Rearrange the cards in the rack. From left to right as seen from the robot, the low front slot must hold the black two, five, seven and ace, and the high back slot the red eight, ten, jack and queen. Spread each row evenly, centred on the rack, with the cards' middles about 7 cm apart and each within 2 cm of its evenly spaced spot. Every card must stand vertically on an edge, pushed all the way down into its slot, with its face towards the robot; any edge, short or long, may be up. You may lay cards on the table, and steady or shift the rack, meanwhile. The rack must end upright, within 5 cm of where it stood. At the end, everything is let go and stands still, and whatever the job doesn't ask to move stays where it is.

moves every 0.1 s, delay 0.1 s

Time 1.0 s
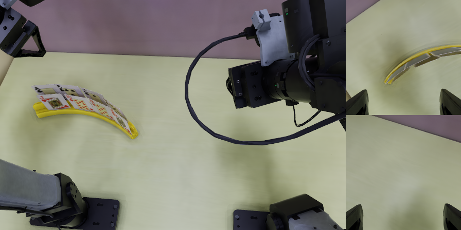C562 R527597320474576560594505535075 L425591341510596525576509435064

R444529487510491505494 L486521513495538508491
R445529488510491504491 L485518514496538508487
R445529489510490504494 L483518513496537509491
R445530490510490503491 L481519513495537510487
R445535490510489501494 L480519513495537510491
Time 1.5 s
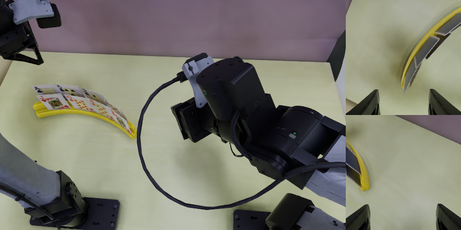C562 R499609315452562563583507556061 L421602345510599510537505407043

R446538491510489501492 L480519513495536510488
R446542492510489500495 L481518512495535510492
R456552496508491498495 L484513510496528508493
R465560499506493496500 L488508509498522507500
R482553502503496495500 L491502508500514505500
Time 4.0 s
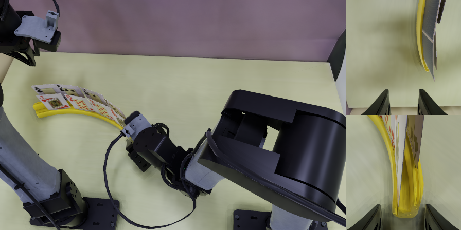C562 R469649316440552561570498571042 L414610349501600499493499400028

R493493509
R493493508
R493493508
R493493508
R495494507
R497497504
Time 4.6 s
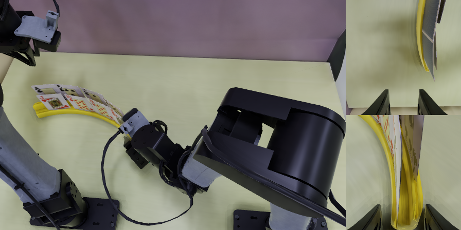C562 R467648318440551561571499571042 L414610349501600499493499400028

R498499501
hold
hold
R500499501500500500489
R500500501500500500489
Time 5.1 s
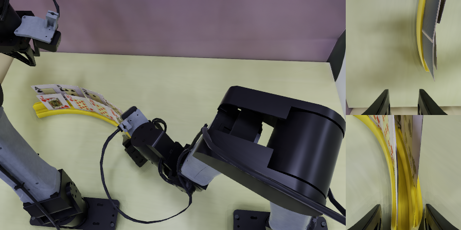C562 R467647318439551561570500571036 L414610349501600499493499400028

R500500500500500500491
R500500500
R500500500500500500494
R500499500500500500495
R503497500500500500487
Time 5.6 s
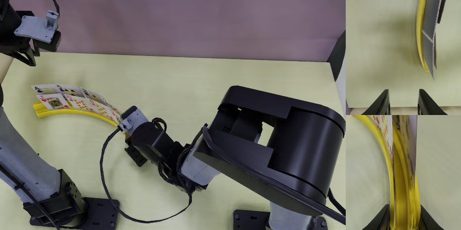C562 R467647318439551561570500571025 L414610349501600499493499400028

R506494501500500500487
R518494503500499500488
R530494504500498500490
R542495504500497500490
R546495502501495500490
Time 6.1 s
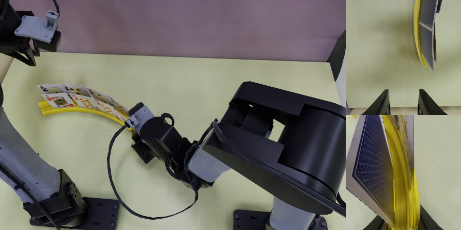C562 R475647321439552560570500571025 L414610349501600499493499400028

R546495501501494500490
R544494499501493500490
R542494498501491501490
R541495497501490501490
R540495495501490501490
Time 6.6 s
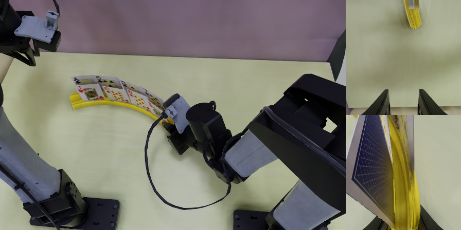C562 R496647326439553560570500571025 L414610349501600499493499400028

R538494494502489501490
R537494493502488502490
R536494493502487502490
R535494492502487502490
R534494492503486502490
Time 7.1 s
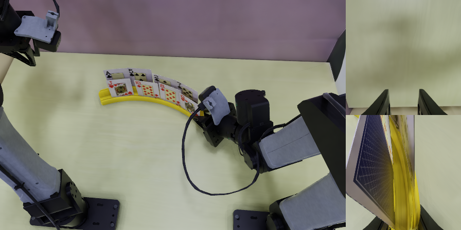C562 R516647329437554556568502573025 L414610349501600499493499400028

R530493495504487502490
R528493498506488501490
R518497497506490500490
R509500497506492499490
R499500496504492500490
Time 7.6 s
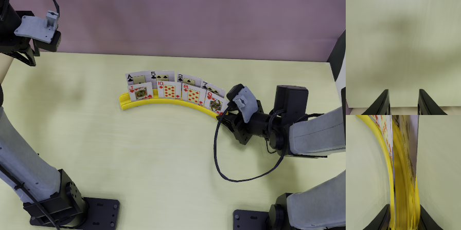C562 R529647329433553553562500578025 L414610349501600499493499400028

R497500496502494501490
R497500496500497501490
R498500496
R498500496
R498500496
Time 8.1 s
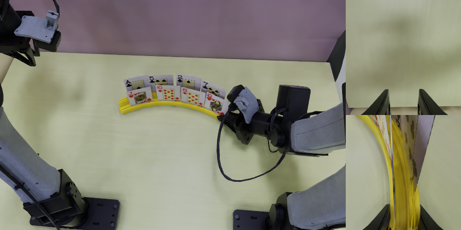C562 R529647329432552551559498580025 L414610349501600499493499400028

R498500496
R498500496
R498500496
R498500497
R499500497
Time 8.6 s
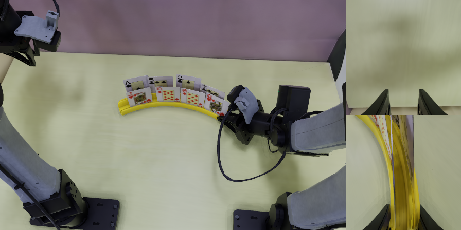C562 R529647329431552551559499581025 L414610349501600499493499400028

R499500498
R499500498
R499500498
hold
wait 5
R500501500500500500514
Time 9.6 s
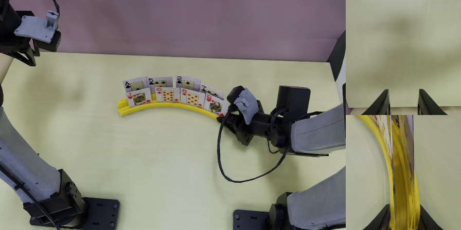C562 R529647328431552550559500581025 L414610349501600499493499400028

hold
R500500501500500499517
R501500501501500499507
R505491499501500500506
R508483496
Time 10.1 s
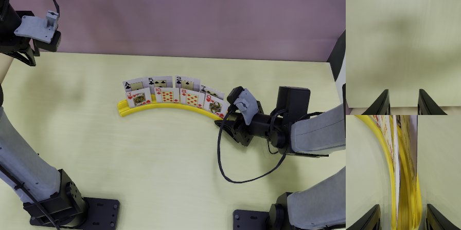C562 R528648327430553549558502581045 L414610349501600499493499400028

R513458496503500501500
R516438498506499501500
R515420508511498499500
R512414513514498498500
R509427512513498498500
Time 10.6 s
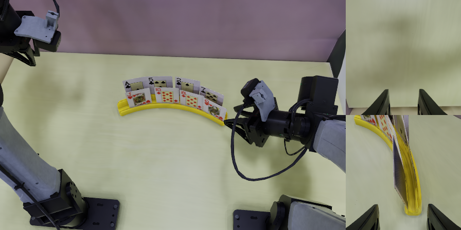C562 R533627322429553547559509580047 L414610349501600499493499400028

R507440510510498498500
R500463509506497495500
R494477510505495493500
R479488510503491486500
R466493511500486479500
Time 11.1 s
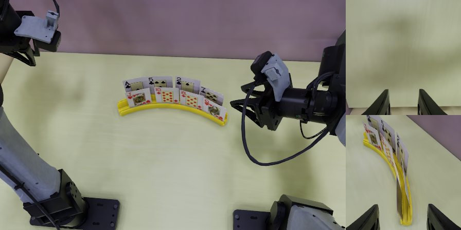C562 R530613323429553545554501584047 L414610349501600499493499400028

R459497515498485473491
R459501518497486469491
R459503520497486467490
R459502522498486467495
R459502524500486467492
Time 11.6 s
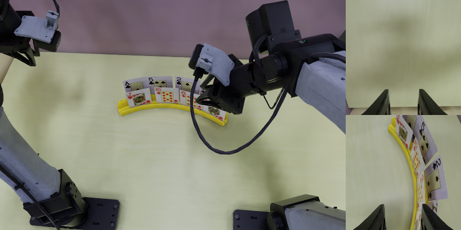C562 R508613325441579519525496597033 L414610349501600499493499400028

R457501524502485467494
R456501524503484468492
R455500524503482469494
R455501524503481470492
R453501525504480471494
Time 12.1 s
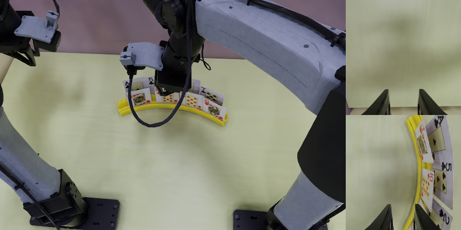C562 R487613329475597500498500600020 L414610349501600499493499400028

R460502523506483477495
R468504521508486484500
R484507516507491489500
R493510513505494492500
R499509509503496494500
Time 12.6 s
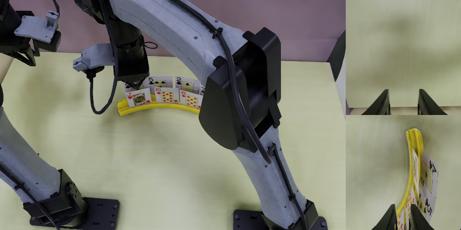C562 R475614333496600499482500598015 L414610349501600499493499400028

R499507507503497496500
R499505505503497497500
R498504505502497497500
R499504503502497497500
R498504504502497497500
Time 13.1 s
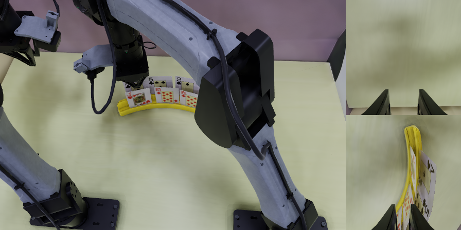C562 R475615334497600500481500598015 L414610349501600499493499400028

R499505503502498497500
R498504502
hold
hold
hold
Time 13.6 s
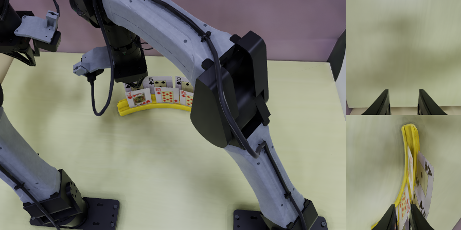C562 R474616335500600501480499598015 L414610349501600499493499400028

hold
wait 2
R497512500
R494523502499501500500
R495526503
R499522504497501498500
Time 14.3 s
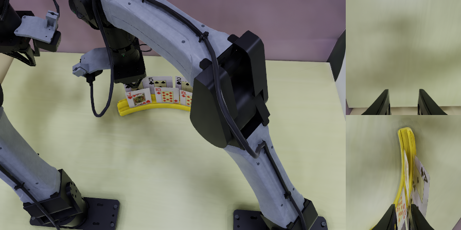C562 R473620336499600502479498598015 L414610349501600499493499400028

R500517505497501498500
R500513507
R499509507500501501510
R500508505501501502510
R502512503500501501505
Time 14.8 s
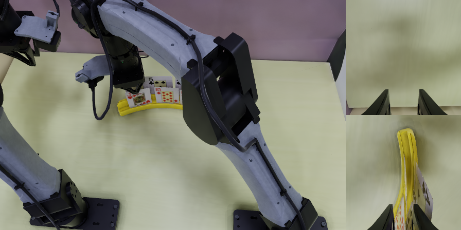C562 R471625337500600501479499598024 L414610349501600499493499400028

R506517499
R505512499
R506507498
R505500499
R504495500
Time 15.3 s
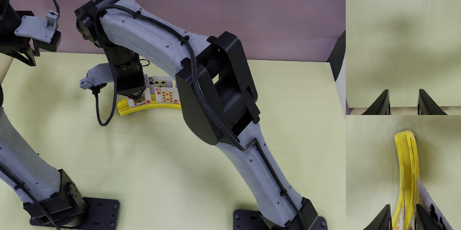C562 R472633336503600498479502598024 L414610349501600499493499400028

R503492501502501503500
R503491501502501503500
R504490501502501502500
R503487501502501503500
R503488502502501503500
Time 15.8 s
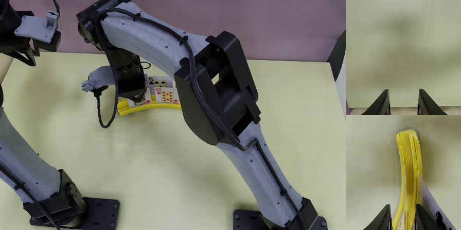C562 R472633336503600498479502598024 L414610349501600499493499400028

R501491501
R501496500
hold
R501502500
hold
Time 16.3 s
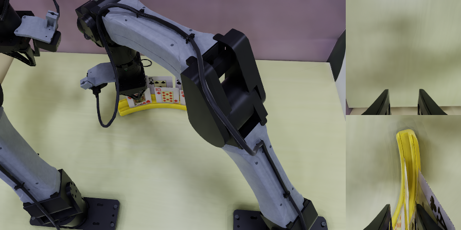C562 R472631336501600500479500598024 L414610349501600499493499400028

hold
hold
R500501502499501500481
R500500503499501500481
R499500503500501500488
R497500503
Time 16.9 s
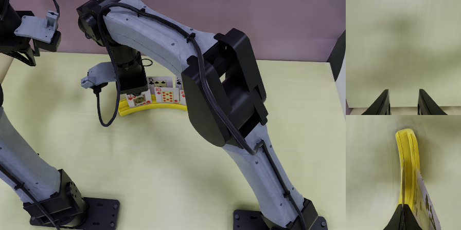C562 R473630337500600500480500598001 L414610349501600499493499400028

R497500502
R498500502
R497500502
R497492502
R498484501
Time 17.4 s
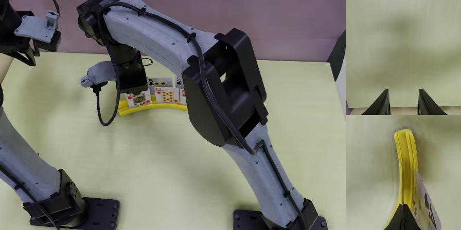C562 R472629337499600501480499598000 L414610349501600499493499400028

R500466499502500502500
R502453497503500503500
R507441496507501507500
R509432497512501511500
R528442499510504507500 L508501499
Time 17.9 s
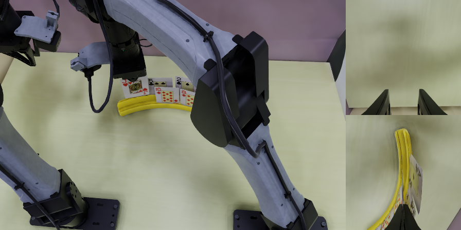C562 R473610336493600507480492598000 L414610349501600499493499400028

R545453502508506503500 L515501498500501500500
R564478507502510496500 L536503495500502500500
R573497511499511491500 L553503490499502500500
R576505512497511489500 L566501488500502500500
R578504511498510489500 L569499488502500501500
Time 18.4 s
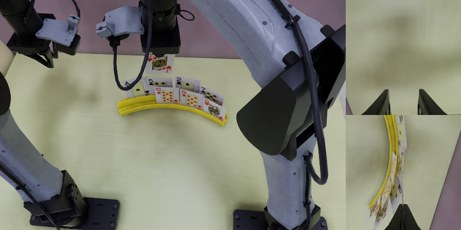C562 R496598340493599513495487599000 L430612349500600497484497401028

R578501510499509490500 L569500486501499500500
R579498509499509491500 L569502486501498500500
R579499510499508492500 L568503486501497500500
R579500509498508492500 L568503486501497500500
R579501508498507492500 L567503486500497500500
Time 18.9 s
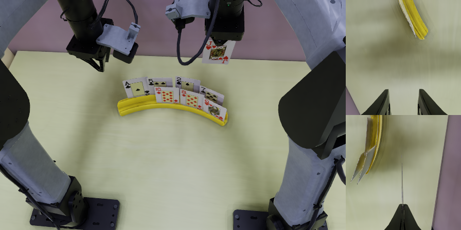C562 R528597348503599512513487598000 L462613345500600499476499403028

R578501506498507492500 L567504488500497500500
R576501505498507493500 L569506492500497500500
R574500505499506494500 L570505494500497500500
R556500504499504495500 L567504495500497500500
R540500504499501495500 L564503494500497500500
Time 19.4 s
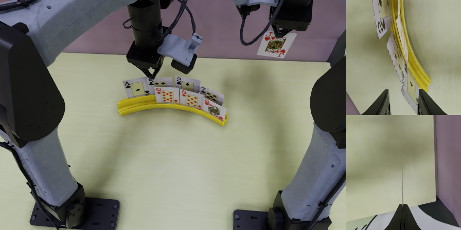C562 R560597351510599511527487595000 L492616341500600500470500405028

R519502504499499496500 L547502495500496500500
R508505503498498497500 L533502496500496500500
R504507502497498498500 L514500498500495500500
R504507502497499498500 L505499500500496500500
R504507502497499498500 L501499500500497501500
